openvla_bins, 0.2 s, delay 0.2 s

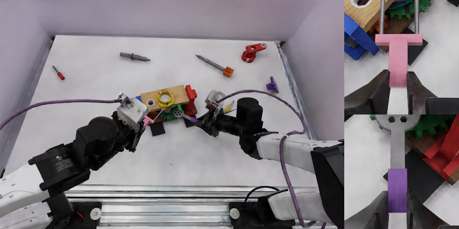R 95 26 713, -82 -23 53, 48 -78 41, 15. L -94 35 583, 49 -46 74, 81 54 -21, 15. Camera 704, 3 -46 -89

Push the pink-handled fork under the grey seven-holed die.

128 128 128 128 128 128 0 127 138 145 127 127 129 0
